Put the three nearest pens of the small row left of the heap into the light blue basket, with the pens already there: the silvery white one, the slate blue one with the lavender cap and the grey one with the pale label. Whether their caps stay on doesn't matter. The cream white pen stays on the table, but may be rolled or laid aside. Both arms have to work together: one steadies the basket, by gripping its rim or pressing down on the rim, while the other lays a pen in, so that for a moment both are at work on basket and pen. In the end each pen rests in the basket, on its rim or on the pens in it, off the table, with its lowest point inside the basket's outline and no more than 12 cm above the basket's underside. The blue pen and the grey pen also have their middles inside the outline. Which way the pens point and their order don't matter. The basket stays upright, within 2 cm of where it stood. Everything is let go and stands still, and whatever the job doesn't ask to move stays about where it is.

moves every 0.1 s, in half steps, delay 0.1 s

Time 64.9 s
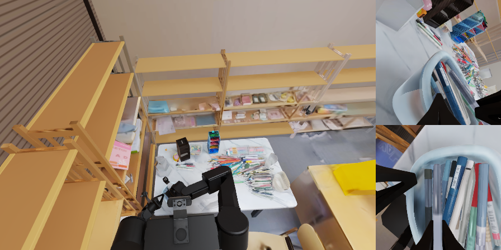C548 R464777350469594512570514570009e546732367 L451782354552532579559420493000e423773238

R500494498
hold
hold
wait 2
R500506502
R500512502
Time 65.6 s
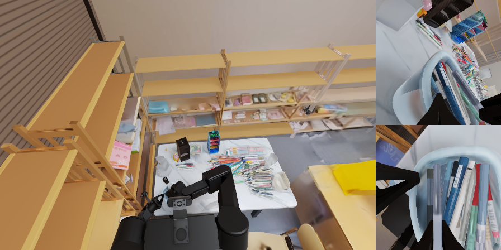C548 R464776349468594512569514571009e546731367 L451782354552532579559420493000e423773238

R500512502
R502518502
R502522502
R504522502
R506526504496504496500
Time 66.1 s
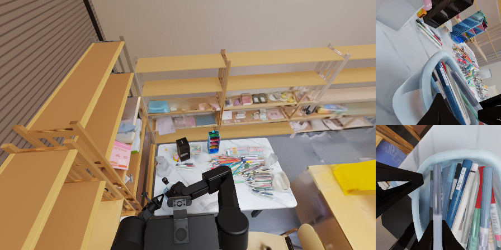C548 R463777349467593512567515572009e546732367 L451782354552532579559420493000e423773238

R506528506
R506526506498506498500
R506526506
R508528506
R509530509498504496500
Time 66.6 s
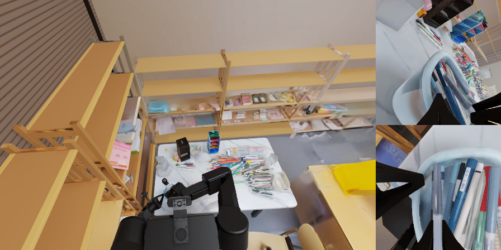C548 R463779348466593512567516572009e546733366 L451782354552532579559420493000e423773238

R511532509498504494500
R511532511500506496500
R511532509498506496500
R514528505496506496500
R513522511500506496500
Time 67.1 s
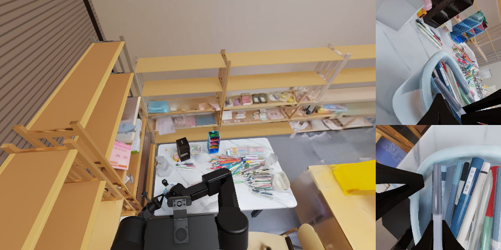C548 R462782348466593511567516573009e546735365 L451782354552532579559420493000e423773238

R511518511500506496500
R511518509498504496500
R511516509498504496500
R511516511500506496500
R509512509
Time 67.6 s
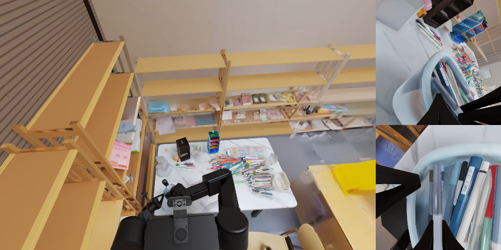C548 R463783349467594511568515572009e547736365 L451782354552532579559420493000e423773238

R504508502
R504504502
hold
hold
R500500500500500500508
R498500498500500500508
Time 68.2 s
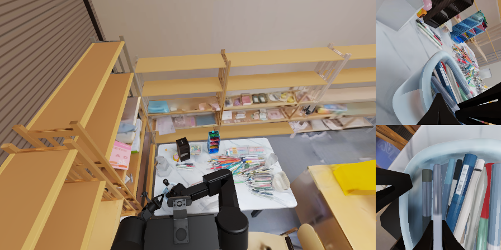C548 R464784349468594511569515571009e547736364 L451782354552532579559420493000e423773238

R498500498500500500506
hold
R500470500500500500506
R504442502500500500506
R498446502
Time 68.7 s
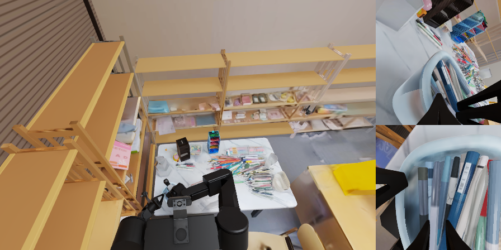C548 R465783350470595511571514569018e547735365 L451782354552532579559420493000e423773238

R504438500504494506500 L502480500
R518434495 L502460500
R530420496502496506500 L506440502
R540420502504498506500 L508426504510500501500
R524448495502496504500 L508438508512500501500
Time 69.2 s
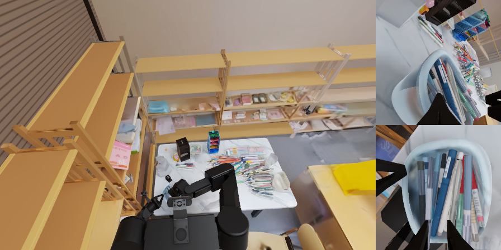C548 R470771350470595512570513570020e550727368 L451779353552535578559419497000e423774238

R504472494502496504500 L506462506510500501500
R496484496 L502480504
R494486494 L502482502
R494486494 L504482502
R494486494 L504482502
R496486498 L502486502
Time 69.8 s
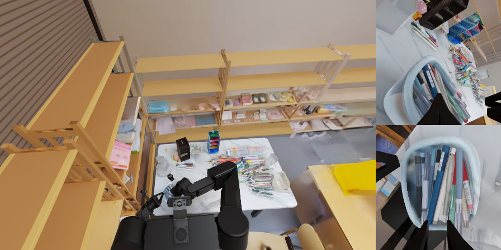C548 R473768350470595512570513571020e553724369 L451774353552533579559420494000e423774239

R498490500 L502492502
R498496500 L502496502
hold
hold
hold
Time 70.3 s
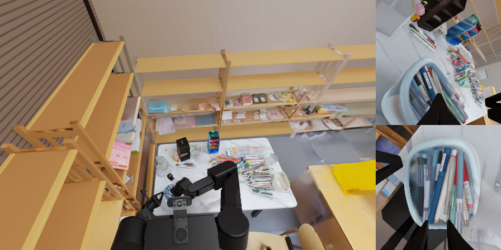C548 R473766350469594512569514571020e553723369 L451773354552532579559420493000e424774239

hold
hold
hold
hold
hold
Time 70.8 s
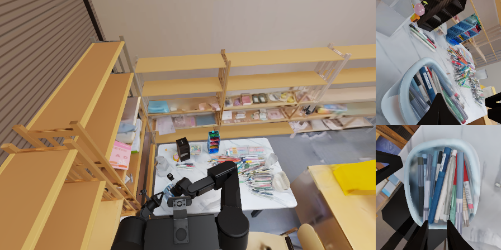C548 R473766350469594512569514571020e553723369 L451773354552532579559420493000e424774239

hold
hold
hold
hold
hold
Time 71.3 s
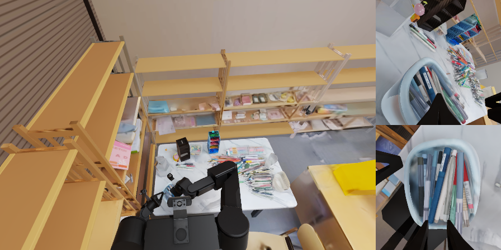C548 R473766350469594512569514571020e553723369 L451773354552532579559420493000e424774239

done
